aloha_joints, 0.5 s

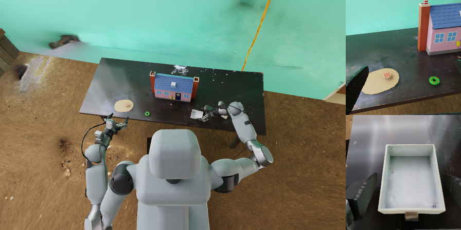R joints -30 40 -6 74 23 -10 -67, 524 -187 16, 19 74 -64, 97 -26 0, 84. L joints 99 -64 -71 -133 -39 32 27, 416 329 221, 92 -27 -29, -27 -96 2, 100. Camera -142 7 1274, 47 -1 -88, 0 -100 1
[1.731, -1.117, -1.233, -2.322, -0.678, 0.553, 0.474, 1.00, -0.519, 0.695, -0.111, 1.300, 0.393, -0.169, -1.172, 0.84]

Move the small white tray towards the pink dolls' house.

[1.731, -1.117, -1.233, -2.322, -0.678, 0.553, 0.474, 1.00, -0.514, 0.701, -0.117, 1.299, 0.387, -0.175, -1.167, 0.74]
